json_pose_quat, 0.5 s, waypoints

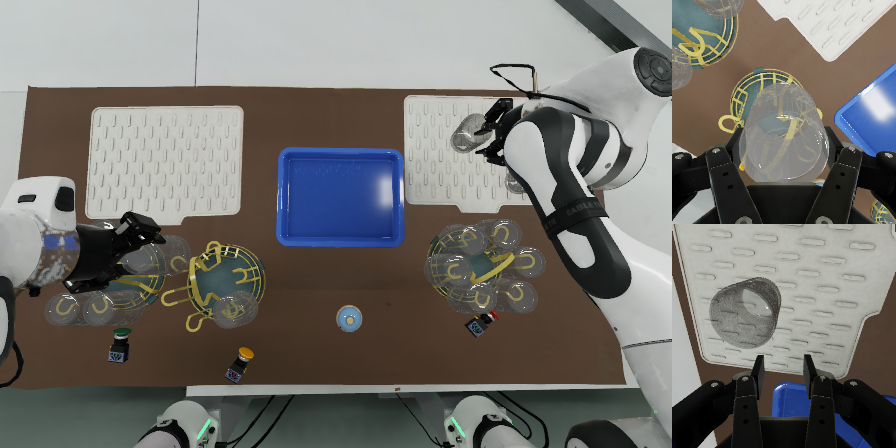R 714 -345 156, 12 16 -98, -99 -4 -13, 40. L 464 318 291, 0 -12 -99, 71 -70 9, 69. Camera 449 -1 856, 12 -2 -99, -1 -100 2
{"right": {"position": [0.714, -0.345, 0.156], "rotation": [0.099, -0.722, 0.685, 0.013], "gripper": 0.040}, "left": {"position": [0.464, 0.318, 0.291], "rotation": [0.056, 0.921, 0.386, -0.024], "gripper": 0.069}}

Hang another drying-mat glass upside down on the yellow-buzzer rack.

{"right": {"position": [0.731, -0.367, 0.133], "rotation": [0.034, -0.723, 0.689, -0.017]}, "left": {"position": [0.453, 0.332, 0.296], "rotation": [0.011, 0.920, 0.392, -0.006], "gripper": 0.029}}
